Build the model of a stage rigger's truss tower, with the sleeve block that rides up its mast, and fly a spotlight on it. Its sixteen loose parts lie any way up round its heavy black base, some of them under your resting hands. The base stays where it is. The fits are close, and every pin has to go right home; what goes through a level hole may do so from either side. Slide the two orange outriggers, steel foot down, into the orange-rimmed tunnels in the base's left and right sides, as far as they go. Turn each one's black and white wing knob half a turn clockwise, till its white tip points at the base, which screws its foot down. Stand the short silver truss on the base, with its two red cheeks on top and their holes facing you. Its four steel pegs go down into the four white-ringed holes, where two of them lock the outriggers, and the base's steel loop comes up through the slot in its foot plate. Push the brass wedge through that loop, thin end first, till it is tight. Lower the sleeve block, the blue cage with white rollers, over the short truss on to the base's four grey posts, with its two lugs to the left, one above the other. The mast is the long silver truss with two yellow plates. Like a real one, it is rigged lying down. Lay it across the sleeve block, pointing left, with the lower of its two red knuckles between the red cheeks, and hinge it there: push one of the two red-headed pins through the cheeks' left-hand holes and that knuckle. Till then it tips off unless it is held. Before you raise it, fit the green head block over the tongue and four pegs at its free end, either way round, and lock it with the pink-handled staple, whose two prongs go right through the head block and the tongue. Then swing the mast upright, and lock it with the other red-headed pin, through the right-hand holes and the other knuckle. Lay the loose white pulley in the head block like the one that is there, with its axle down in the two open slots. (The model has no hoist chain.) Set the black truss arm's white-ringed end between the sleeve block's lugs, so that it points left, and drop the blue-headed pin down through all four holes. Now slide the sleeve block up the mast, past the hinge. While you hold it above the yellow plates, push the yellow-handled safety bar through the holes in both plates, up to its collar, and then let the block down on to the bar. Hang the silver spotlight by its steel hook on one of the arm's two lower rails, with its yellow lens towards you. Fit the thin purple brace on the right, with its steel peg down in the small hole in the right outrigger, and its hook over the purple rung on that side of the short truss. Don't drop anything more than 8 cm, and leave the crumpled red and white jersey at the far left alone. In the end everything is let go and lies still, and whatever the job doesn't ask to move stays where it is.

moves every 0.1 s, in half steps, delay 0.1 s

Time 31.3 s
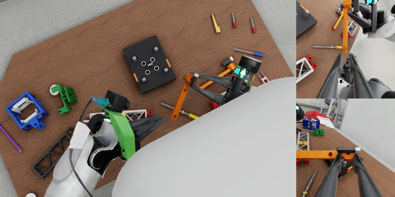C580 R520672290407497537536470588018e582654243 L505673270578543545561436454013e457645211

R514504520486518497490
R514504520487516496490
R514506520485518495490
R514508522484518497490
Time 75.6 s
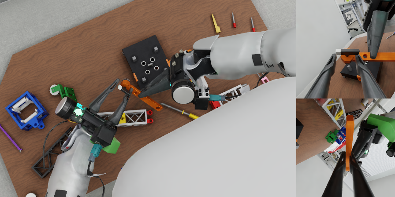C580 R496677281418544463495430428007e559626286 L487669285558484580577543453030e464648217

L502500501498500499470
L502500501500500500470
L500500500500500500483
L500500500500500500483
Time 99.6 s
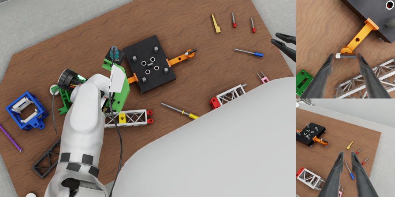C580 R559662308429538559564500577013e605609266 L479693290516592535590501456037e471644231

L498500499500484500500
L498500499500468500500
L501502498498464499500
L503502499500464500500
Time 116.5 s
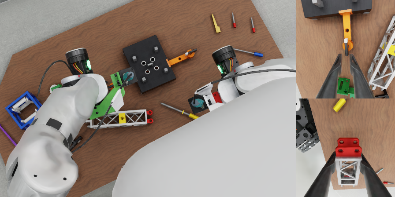C580 R536686282487599500465496594032e586632277 L478688288526593528532519407013e463622242

R483480507498518532490
R491488505500512518490
R491490505498510517490
R483484507498514526490
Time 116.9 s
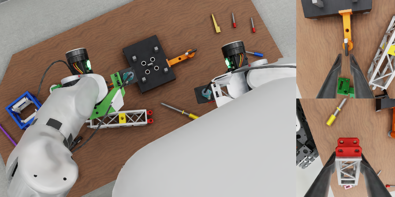C580 R533683284468595501477491597032e589630276 L478688288526593528532519407013e463622242

R488488505499512520490
R489488504498512517490
R483482507499516524490
R487486505499512520490
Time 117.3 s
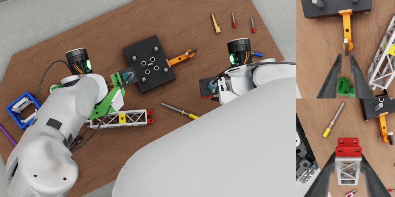C580 R530680285453588505489488599032e591629275 L478688288526593528532519407013e463622242

R487488505499512520490
R480482508499516524490
R486486506499512520490
R486486506499512520490
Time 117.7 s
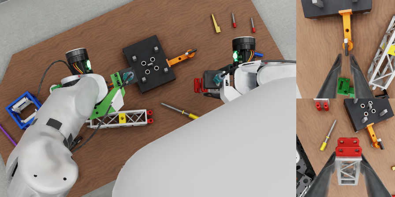C580 R527676287440580510500488599032e593629273 L478688288526593528532519407013e463622242

R482484509500518522490
R484488505499514520490
R482488505499514520490
R480484508502518523490
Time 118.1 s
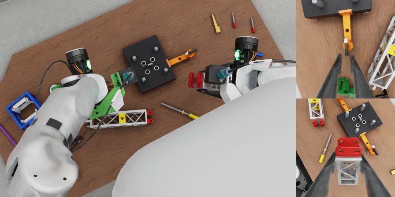C580 R523673289431570518513488598032e593630272 L478688288526593528532519407013e463622242

R482488505502514519490
R481488506500514518490
R479486510502518523490
R483490507502514519490
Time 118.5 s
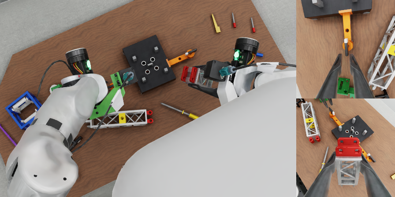C580 R519670291424558528527489596032e592633271 L478688288526593528532519407013e463622242

R483490507502516519490
R479488512503520521490
R484492505501514516490
R481492506503516517490
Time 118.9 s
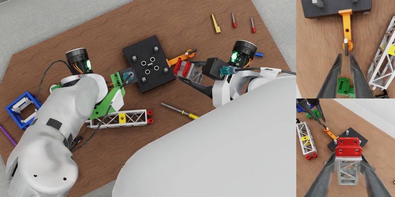C580 R515668293420547539540492591032e590637270 L478688288526593528532519407013e463622242

R477490511506522521490
R481494506504516515490
R483496507504518515490
R479496512506524521490e471540472
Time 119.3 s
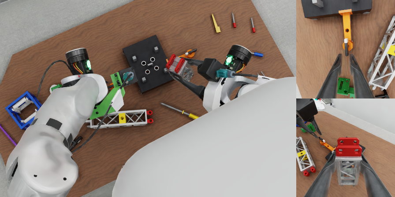C580 R512666295421535551553495585032e587641268 L478688288526593528532519407013e463622242

R481498506504518515490e477534473
R483502507505520513490
R479500512507526517490
R484502505505518513490
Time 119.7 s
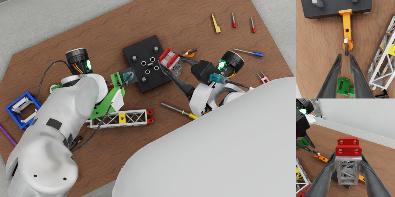C580 R508666298427523565566498575032e581648263 L478688288526593528532519407013e463622242

R487504505505516509490e469528467
R484508510506520510490e460532458
R483512507504520511490
R487510505505518509490
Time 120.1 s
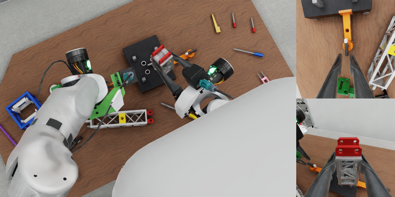C580 R504667300436515575576500565032e574654257 L478688288526593528532519407013e463622242

R489510504505516507490
R489510504506514505490e464514464
R489508504505512504490e463514462
R492512503500512504490
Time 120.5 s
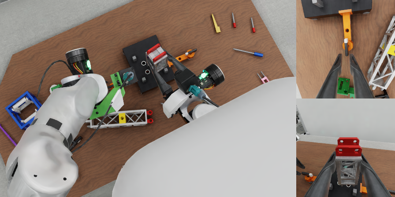C580 R502669301444508583583501556032e567656252 L478688288526593528532519407013e463622242

R495506502501508503490
R495504502504506502490
R496506503504506502490e478504480
R496506503502506501490e477502480
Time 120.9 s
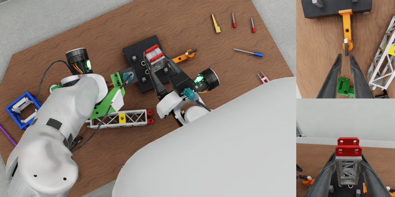C580 R501670301449506586586501551032e562657249 L478688288526593528532519407013e463622242

R496510498500506500490
R496508500502504501490
R497504501504504502490
R497504501502506501490
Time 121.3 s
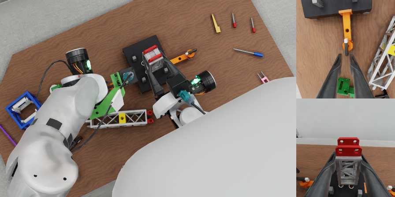C580 R501672302452505588588501548032e558657247 L478688288526593528532519407013e463622242

R497504501
R496502503502504501490
R496504503
R497504501501504503490
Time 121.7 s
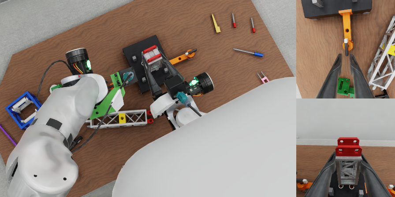C580 R500673302455504589589500545032e556657246 L478688288526593528532519407013e463622242

R497504501501504503490
R496504503502504501490
R496504503502504501490
R497504501502506501490
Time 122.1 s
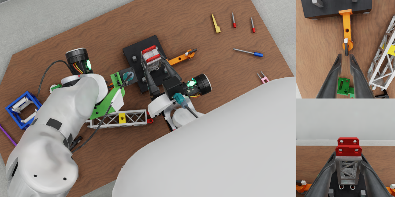C580 R500674302458502591591500542032e554657246 L478688288526593528532519407013e463622242

hold
hold
hold
hold
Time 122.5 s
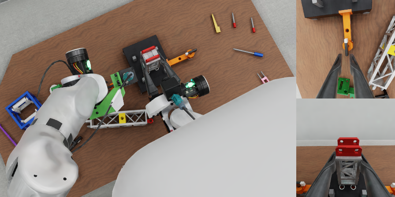C580 R499675302460502591592500540032e553657246 L478688288526593528532519407013e463622242

hold
R499502502
R499504502
hold
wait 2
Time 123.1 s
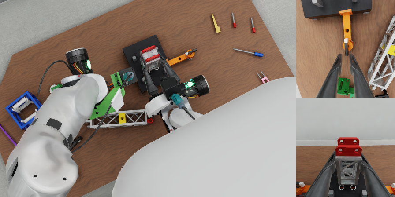C580 R499675303460502592592500540032e552656246 L478688288526593528532519407013e463622242

R498502499
R498504499
R500504500
R500504500
R500504500
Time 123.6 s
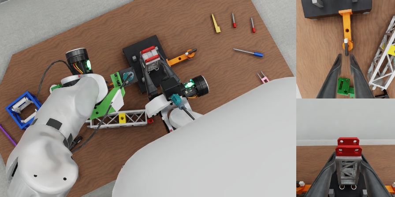C580 R499676302460502592592500540032e552656246 L478688288526593528532519407013e463622242

R500504500
hold
R500504500
R500506500
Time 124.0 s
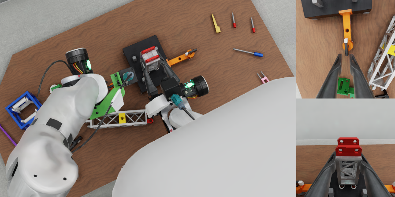C580 R499676302460502592592500540032e552656246 L478688288526593528532519407013e463622242

R500506500
hold
hold
hold
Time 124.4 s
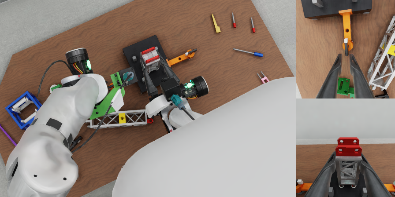C580 R499677303460502592592500540032e551656247 L478688288526593528532519407013e463622242

hold
R500502500
R500504500
R500504500
R500506500
R500506500
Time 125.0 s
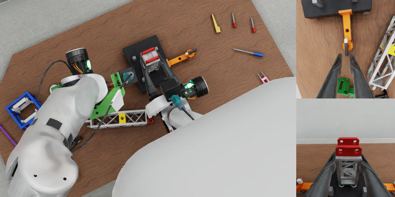C580 R499678302460502592592501540032e551656247 L478688288526593528532519407013e463622242

R500504500
R500504500
R500506500
R500506500
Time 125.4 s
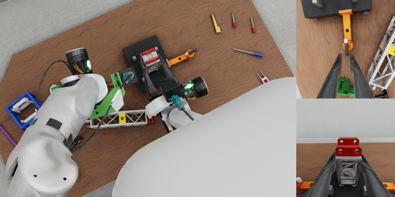C580 R499679302460502592592501540032e550656247 L478688288526593528532519407013e463622242

R500506500
hold
hold
hold
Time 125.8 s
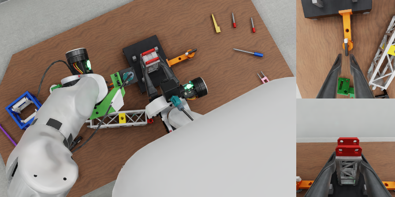C580 R499680302460502592592500540032e549656247 L478688288526593528532519407013e463622242

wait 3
R500500500500500500514
R500500500500500500509
R500500500500500500508
hold
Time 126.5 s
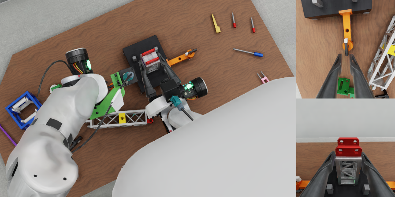C580 R499680302460502592592501540039e549656247 L478688288526593528532519407013e463622242

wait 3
R504500491
R507500481
R512502475
R513502473
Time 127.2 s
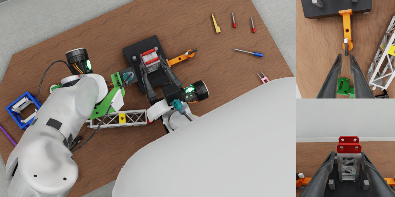C580 R500679300460501592592501540039e551656245 L478688288526593528532519407013e463622242

R513504473
R510502480
R517500493496502498483
R527498500493504496483
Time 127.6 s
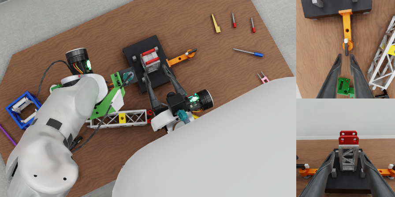C580 R502679296460502592592501540036e555657242 L478688288526593528532519407013e463622242

R530498502489504495490
R530498502489504495500
R530498502492504494500
R530498503492504494500
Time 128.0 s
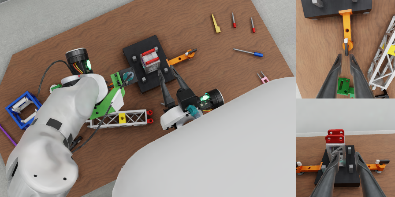C580 R508679297463510592593501537024e561658240 L478688288526593528532519407013e463622242

R528502507491504496500
R529504510493504496500e509500482
R528506511493504496500e506500478
R527508509490504497500
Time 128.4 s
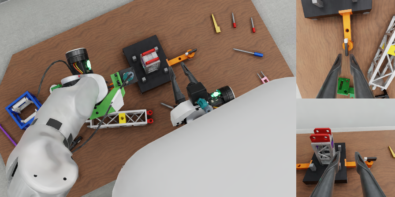C580 R514679298466516593594501535024e564658239 L478688288526593528532519407013e463622242

R526504511493502496500
R528504511493502496500
R528506511493504496500
R517504506495502497500
